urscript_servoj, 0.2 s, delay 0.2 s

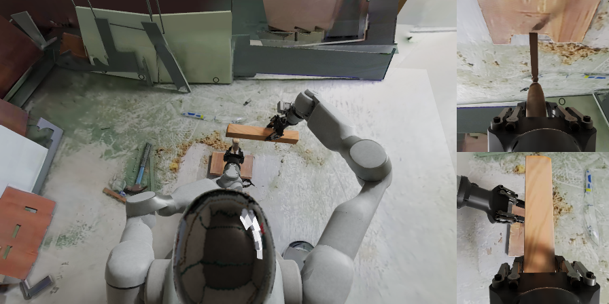R joints 33 60 -92 55 48 -8 -58, 620 -151 327, 3 39 -92, 100 0 3, 44. L joints 21 -76 50 -69 111 0 53, 616 -21 193, 83 -5 -56, 7 100 1, 31. Camera -11 1 1506, 42 1 -91, 5 -100 2
servoj([0.5722, 1.0540, -1.5980, 0.9568, 0.8376, -0.1402, -1.0041]) # right
rq_move(139) # right
servoj([0.3716, -1.3298, 0.8738, -1.2070, 1.9294, -0.0084, 0.9261]) # left
rq_move(172) # left

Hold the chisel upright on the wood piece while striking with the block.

servoj([0.5717, 1.0550, -1.5969, 0.9556, 0.8376, -0.1403, -1.0050]) # right
rq_move(255) # right
servoj([0.3718, -1.3300, 0.8729, -1.2134, 1.9326, -0.0037, 0.9244]) # left
rq_move(255) # left
